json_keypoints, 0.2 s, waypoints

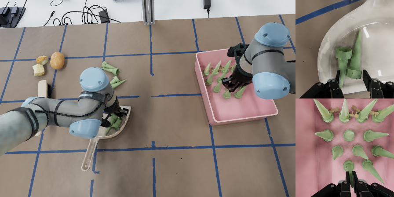R 531 -335 88, 1 0 -100, 11 -99 0, 10. L 453 155 30, 0 0 -100, 32 95 0, 49. Camera 177 -14 797, 42 3 -91, -2 -100 -5
{"right": {"points": [530.0, -334.2, 207.9, 529.2, -319.7, 87.8, 532.4, -349.3, 87.9]}, "left": {"points": [453.4, 155.0, 149.6, 464.5, 187.1, 29.5, 442.2, 122.2, 29.7]}}

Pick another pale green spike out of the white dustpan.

{"right": {"points": [529.2, -334.8, 199.9, 526.9, -308.6, 80.0, 532.0, -360.0, 79.8]}, "left": {"points": [453.3, 155.4, 141.8, 463.2, 185.8, 21.7, 442.2, 124.8, 21.9]}}
